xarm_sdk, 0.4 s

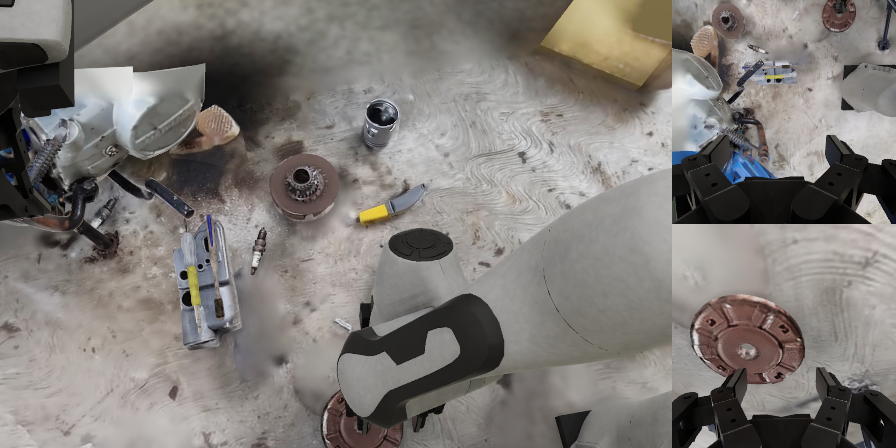R 87 14 48, -46 12 -88, -12 -99 -8, 63. L 299 304 521, 0 -1 -100, -100 2 0, 85. Camera 0 104 1019, 37 -6 -93, -17 -99 0
right.set_servo_cartesian([87.1, 13.9, 48.0, -175.1, 28.0, -4.9])
right.set_gripper_position(628)
left.set_servo_cartesian([298.9, 303.7, 520.7, 180.0, -0.3, -90.9])
left.set_gripper_position(850)

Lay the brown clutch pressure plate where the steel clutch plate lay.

right.set_servo_cartesian([88.1, 17.0, 47.3, -174.4, 28.2, -4.4])
